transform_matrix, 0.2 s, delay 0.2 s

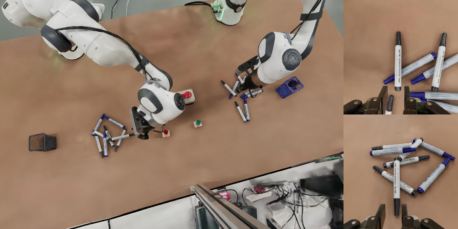R 627 -238 75, 2 -66 -75, -100 -3 0, 28. L 546 352 102, -16 -6 -99, -32 95 0, 28. Camera 827 -93 951, -26 7 -96, 24 97 0
right matrix: 0.020 -1.000 0.019 0.627 -0.748 -0.028 -0.664 -0.238 0.664 0.000 -0.748 0.075; gripper: 0.028
left matrix: -0.934 -0.319 -0.162 0.546 -0.314 0.948 -0.055 0.352 0.171 -0.001 -0.985 0.102; gripper: 0.028

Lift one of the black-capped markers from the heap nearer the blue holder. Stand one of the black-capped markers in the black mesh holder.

right matrix: 0.023 -1.000 0.015 0.626 -0.741 -0.027 -0.671 -0.257 0.672 0.004 -0.741 0.058
left matrix: -0.931 -0.325 -0.167 0.540 -0.319 0.946 -0.060 0.349 0.177 -0.003 -0.984 0.079
